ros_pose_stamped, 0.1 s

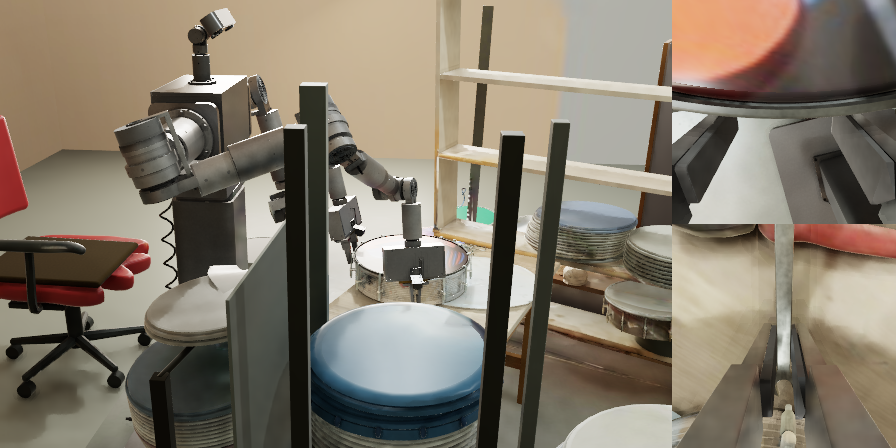R 549 -105 34, 8 -17 -98, -98 -18 -5, 7. L 368 149 60, 24 -7 -97, -24 -97 1, 49. Camera 525 -1774 861, -10 93 -34, 99 11 0
right_pose: {position: {x: 0.5488, y: -0.1046, z: 0.0337}, orientation: {x: 0.764, y: -0.639, z: 0.087, w: 0.040}}
right_gripper: {position: 0.0066}
left_pose: {position: {x: 0.3679, y: 0.1493, z: 0.0600}, orientation: {x: 0.985, y: -0.120, z: 0.125, w: 0.021}}
left_gripper: {position: 0.0495}

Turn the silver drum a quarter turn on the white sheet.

right_pose: {position: {x: 0.5490, y: -0.1046, z: 0.0335}, orientation: {x: 0.764, y: -0.638, z: 0.087, w: 0.040}}
right_gripper: {position: 0.0023}
left_pose: {position: {x: 0.3699, y: 0.1505, z: 0.0546}, orientation: {x: 0.984, y: -0.122, z: 0.132, w: 0.016}}
left_gripper: {position: 0.0498}
